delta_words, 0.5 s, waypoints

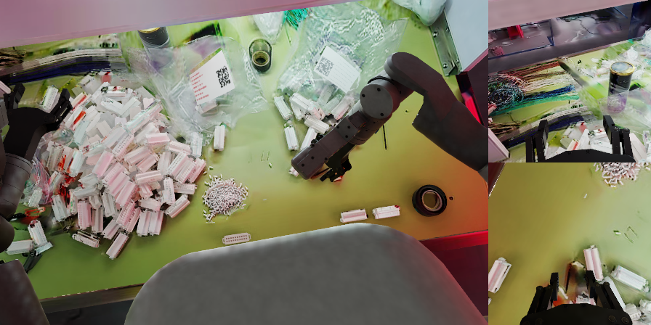R 152 826 210, -29 93 -24, -65 0 76, 36. L -355 670 309, 9 24 97, 99 5 -11, 72. Camera 889, 0 97 26, 100 0 0

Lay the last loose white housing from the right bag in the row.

R left 20 up 2 away 36 tipaway 2 ccw 8 tipright 1 open 1
